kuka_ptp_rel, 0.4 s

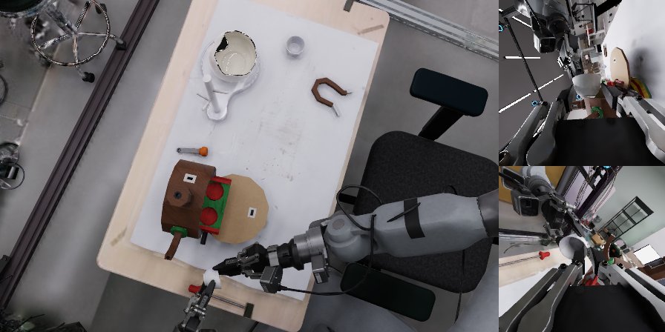R joints 31 2 -109 127 12 18 14, 375 -98 188, 61 76 -23, 67 -34 66, 14. L joints -11 -44 96 -100 42 -1 -49, 372 -68 169, 20 -97 10, 18 -6 -98, 51. Camera 399 -233 1037, 8 -11 -99, -78 -62 1

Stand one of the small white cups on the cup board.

R: PTP_REL {A1 -0.04, A2 1.15, A3 0.06, A4 -0.14, A5 0.29, A6 -0.70, A7 0.57}
R: GRIP(0.0)
L: GRIP(9.6)
